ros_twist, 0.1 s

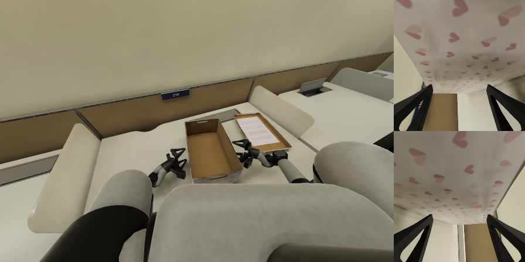R 447 -157 89, 41 90 -15, 24 5 97, 85. L 400 133 91, 68 -72 -14, -23 -4 -97, 84. Base. Camera 63 62 642, 69 0 -72, 0 -100 0

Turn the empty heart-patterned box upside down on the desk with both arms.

right_twist: {linear: {x: -0.008, y: 0.016, z: 0.008}, angular: {x: 0.02, y: -0.03, z: 0.03}}
right_gripper: {position: 0.085}
left_twist: {linear: {x: 0.000, y: 0.000, z: 0.000}, angular: {x: 0.00, y: 0.00, z: 0.00}}
left_gripper: {position: 0.084}
cmd_vel: {linear: {x: 0.000, y: 0.000}, angular: {z: 0.00}}
